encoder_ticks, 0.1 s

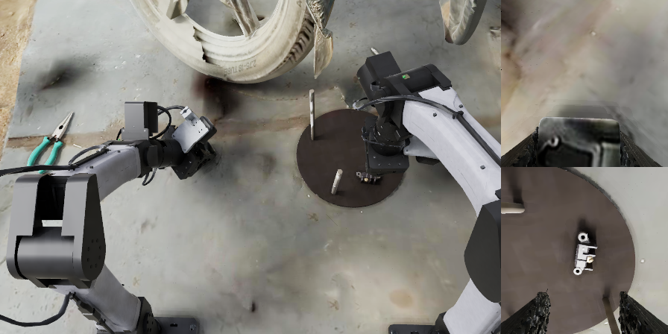R joints 19 106 87 -71 0 108, 323 -165 98, -1 0 -100, -100 -1 1, 47. L joints 0 105 53 -10 31 44, 386 191 18, 39 -53 -75, -79 -61 2, 44. Camera -2 6 854, 38 9 -92, 3 -100 -8
2266,3257,3034,1245,2049,3276,47,2050,3240,2648,1935,2401,2544,44

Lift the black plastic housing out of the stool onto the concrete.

2266,3265,2987,1302,2048,3276,46,2050,3240,2648,1935,2401,2544,0
